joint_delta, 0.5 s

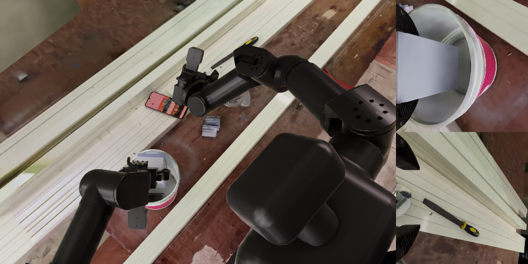R joints -72 -27 122 -65 -140 -51 -76, 552 -427 121, 25 -79 -56, -95 -30 0, 82. L joints -69 37 -82 -107 -84 -59 -31, 412 19 161, 26 -34 -90, 80 60 0, 79. Camera 86 177 1140, 28 -33 -90, -77 -64 0

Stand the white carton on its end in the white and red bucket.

R500500500500500500500501 L532489474528435534537487
